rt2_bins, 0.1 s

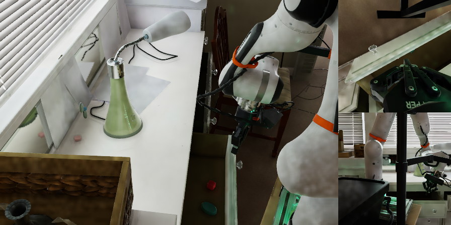R 276 -313 -48, 7 34 -94, 7 94 34, 1. Camera 106 516 766, 36 -70 -62, -89 -46 0

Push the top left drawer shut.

0 122 124 122 131 125 130 255
